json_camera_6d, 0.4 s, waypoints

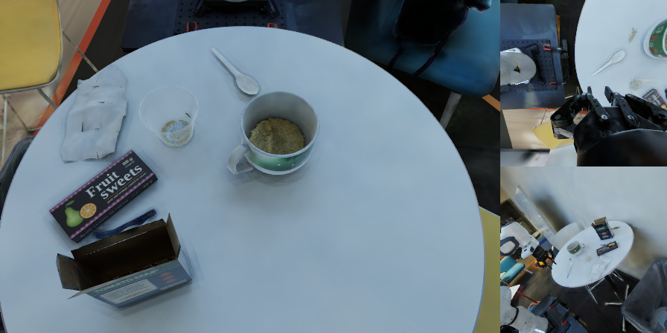R -76 -320 593, 1 49 87, -3 87 -49, 35. Camera 541, 0 -46 -89
{"arm": {"position": [-0.076, -0.320, 0.593], "rotation": [1.000, 0.020, -0.019, -0.027, 0.869, -0.494], "gripper": 0.035}}

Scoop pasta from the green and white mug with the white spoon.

{"arm": {"position": [-0.050, -0.265, 0.644], "rotation": [0.706, 0.505, -0.496, -0.698, 0.615, -0.366], "gripper": 0.035}}
